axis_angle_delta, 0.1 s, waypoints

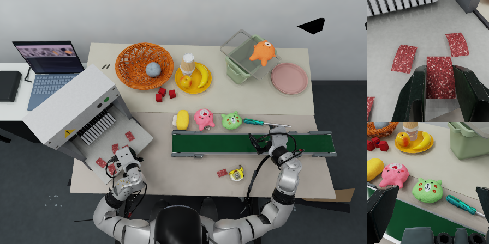R 351 -292 226, 84 34 -43, 38 -93 -1, 82. L 301 228 119, 77 39 -50, 46 -89 0, 26. Camera 79 -5 1034, 36 0 -93, 0 -100 0

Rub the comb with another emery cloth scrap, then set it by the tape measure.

right position: 0.0 0.0 0.0; rotation: 0.30 0.01 0.95 0.4
left position: 4.6 2.3 0.6; rotation: -0.01 0.11 0.99 5.1; gripper: 0.0
